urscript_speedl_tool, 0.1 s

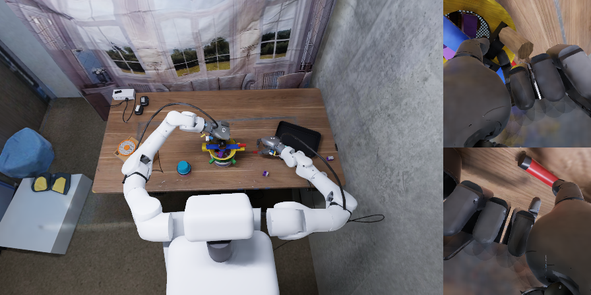R 212 1293 650, -28 96 0, 7 2 -100, 27, tips -49 -149 230, -48 -184 232, -17 -148 130, 6 -146 128, 25 -145 122. L -9 1159 639, -9 91 40, 97 -2 26, 15, tips -74 153 217, -76 177 217, -37 148 124, -17 150 123, 3 155 118. Camera 1335, -1 89 46, 100 1 0

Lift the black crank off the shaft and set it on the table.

speedl(in_tool([-0.002, 0.000, -0.003, 0.00, 0.00, 0.00]), a=5) # right
rq_move(176) # right
set_thumb([0.000, 0.000, 0.000]) # right
set_index([0.000, 0.000, 0.000]) # right
set_middle([0.000, 0.000, 0.000]) # right
set_ring([0.000, 0.000, 0.000]) # right
set_little([0.000, 0.000, 0.000]) # right
speedl(in_tool([-0.005, -0.008, 0.010, 0.00, 0.00, 0.00]), a=5) # left
rq_move(255) # left
set_thumb([0.000, 0.000, 0.000]) # left
set_index([0.000, 0.000, 0.000]) # left
set_middle([0.000, 0.000, 0.000]) # left
set_ring([0.000, 0.000, 0.000]) # left
set_little([0.000, 0.000, 0.000]) # left
